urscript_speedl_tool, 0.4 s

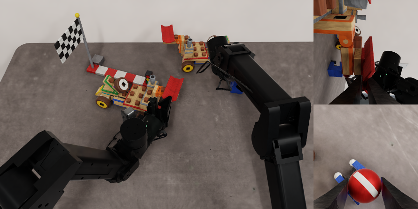R 302 636 568, 60 70 39, 55 -1 -83, 40. L 40 573 422, 51 1 86, -6 -100 5, 6. Camera 714, 0 81 58, 100 0 0

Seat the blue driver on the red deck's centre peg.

speedl(in_tool([0.058, 0.006, -0.064, 0.03, -0.02, -0.04]), a=5) # right
rq_move(178) # right
speedl(in_tool([0.000, 0.000, 0.000, 0.00, 0.00, 0.00]), a=5) # left
rq_move(255) # left
